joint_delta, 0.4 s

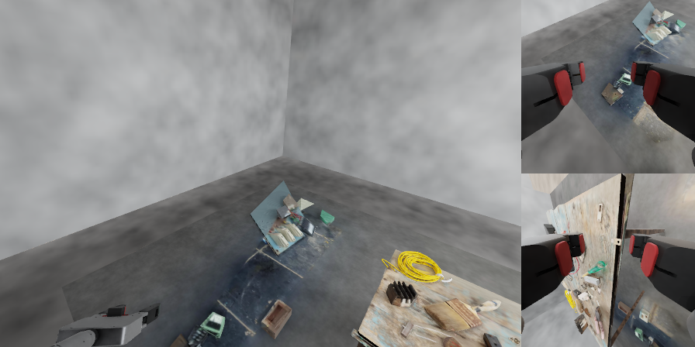R joints 42 -81 136 94 53 -23 -106, 150 -906 15, 51 -46 -72, -54 49 -69, 106. L joints -82 -95 102 -102 20 50 -19, 702 437 -8, 74 4 -67, 2 -100 -3, 106. Torso joints 542. Base. Camera 121 1 824, 92 -2 -40, 0 -100 3

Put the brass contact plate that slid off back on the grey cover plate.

R509491498492497513493499 B500500500
